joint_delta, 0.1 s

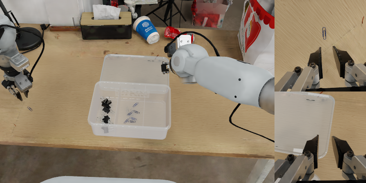R joints 44 69 -97 66 139 -22 26, 778 -116 107, 63 9 -77, 14 -99 0, 24. L joints -39 -62 105 -34 -24 -39 71, 665 407 58, 5 7 -100, -78 63 0, 18. Camera 8 -15 865, 66 1 -75, 4 -100 1

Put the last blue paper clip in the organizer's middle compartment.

R462516506445506516483501 L500500500500500500500501
